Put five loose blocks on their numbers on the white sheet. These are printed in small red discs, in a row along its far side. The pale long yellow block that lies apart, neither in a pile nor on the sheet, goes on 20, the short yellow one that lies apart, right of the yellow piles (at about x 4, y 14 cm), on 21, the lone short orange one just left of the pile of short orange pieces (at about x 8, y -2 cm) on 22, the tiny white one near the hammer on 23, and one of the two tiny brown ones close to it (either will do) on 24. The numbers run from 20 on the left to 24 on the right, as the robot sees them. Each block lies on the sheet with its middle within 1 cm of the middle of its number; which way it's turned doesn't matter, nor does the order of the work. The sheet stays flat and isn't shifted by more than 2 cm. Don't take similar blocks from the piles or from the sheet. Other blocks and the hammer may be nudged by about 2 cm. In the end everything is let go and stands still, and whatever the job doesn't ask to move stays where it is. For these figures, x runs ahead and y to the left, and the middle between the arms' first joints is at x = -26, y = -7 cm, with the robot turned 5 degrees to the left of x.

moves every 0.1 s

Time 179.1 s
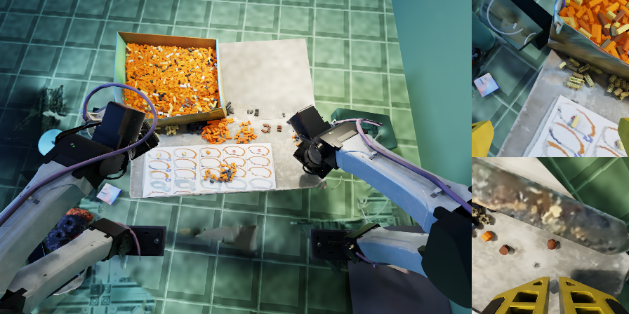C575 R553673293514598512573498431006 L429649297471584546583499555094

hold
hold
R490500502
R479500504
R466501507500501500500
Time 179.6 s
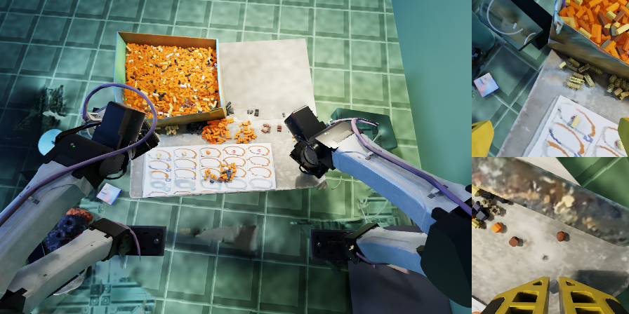C575 R549672294513598513574499432006 L429649297471584546583499555094

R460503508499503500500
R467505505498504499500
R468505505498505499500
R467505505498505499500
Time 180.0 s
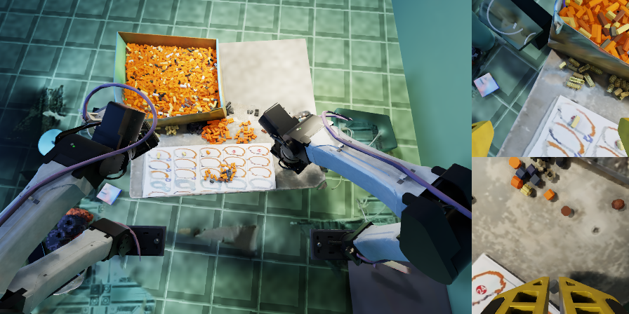C575 R536671296512598514573500432006 L429649297471584546583499555094

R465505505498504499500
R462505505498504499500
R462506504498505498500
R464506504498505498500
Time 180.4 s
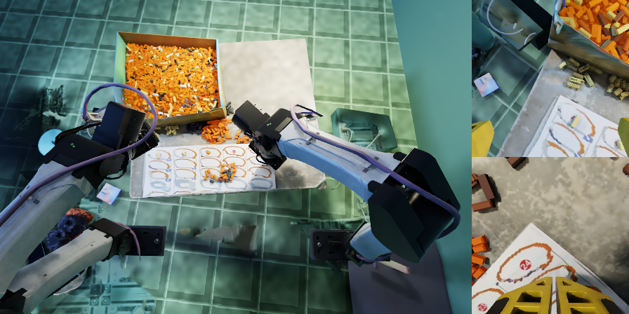C575 R523671299512598514572501431002 L429649297471584546583499555094

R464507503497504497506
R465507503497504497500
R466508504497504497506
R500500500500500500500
